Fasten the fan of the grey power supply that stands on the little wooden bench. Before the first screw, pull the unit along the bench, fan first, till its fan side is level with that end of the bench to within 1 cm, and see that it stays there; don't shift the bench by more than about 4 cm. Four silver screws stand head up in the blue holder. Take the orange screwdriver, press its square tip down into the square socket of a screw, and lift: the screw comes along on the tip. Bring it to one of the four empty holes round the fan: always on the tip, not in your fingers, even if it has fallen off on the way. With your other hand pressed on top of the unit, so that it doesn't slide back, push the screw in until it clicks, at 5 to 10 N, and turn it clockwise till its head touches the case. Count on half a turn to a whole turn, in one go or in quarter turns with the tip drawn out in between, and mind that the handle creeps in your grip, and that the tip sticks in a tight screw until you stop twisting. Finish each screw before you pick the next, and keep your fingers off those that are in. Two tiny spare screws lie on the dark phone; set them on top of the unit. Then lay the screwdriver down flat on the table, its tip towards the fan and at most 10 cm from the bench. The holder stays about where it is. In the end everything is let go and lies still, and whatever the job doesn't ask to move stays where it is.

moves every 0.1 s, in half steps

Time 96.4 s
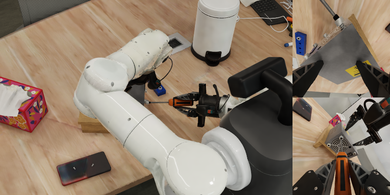C546 R522734472412528539500419558024e648675454 L483729484470592525435499424075e472645399

R495496497 L507524485495500497500
R498496496 L507524485495500497500
R500496496 L507524485495500497500
R500496496492500502490 L507524485495500497500
R500498496483500501490 L507524485495500497500
R499496497466498502490 L507524485495500497500
R498496496451498502490 L507524485495500497500
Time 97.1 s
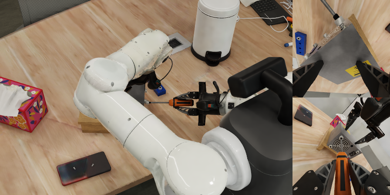C546 R523734471412535532500432573024e649673454 L483729484470592525435499424075e472645399

R498494496445500501490 L507524485495500497500
R498494499441500500490 L507524485495500497500
R498494499440498502490 L507524485495500497500
R499494502441500503490 L507524485495500497500
R499494502441500503490 L507524485495500497500
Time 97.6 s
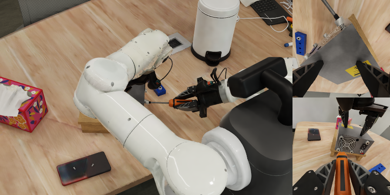C546 R523734470412546509501483599024e651669453 L483729484470592525435499424075e472645399

R498494503440500502490 L507524485495500497500
R498494503442500501490 L507524485495500497500
R497494505445500501490e490518505 L507524485495500497500
R498496506452500501490e489520502 L507524485495500497500
R498496506460500503490 L507524485495500497500
